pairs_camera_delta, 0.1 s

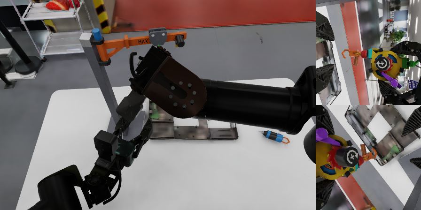R 16 -89 689, 12 -8 99, -80 -59 5, 80. L -54 42 709, 37 -64 67, 93 28 -25, 47. Camera 845, -5 -56 -82

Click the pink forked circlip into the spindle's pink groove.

R: position x=-4 y=+2 z=-1 rotation rx=+0.2 ry=+2.6 rz=+4.6 grip=-36 | L: position x=+1 y=+1 z=+0 rotation rx=-0.1 ry=+0.1 rz=+0.1 grip=+1
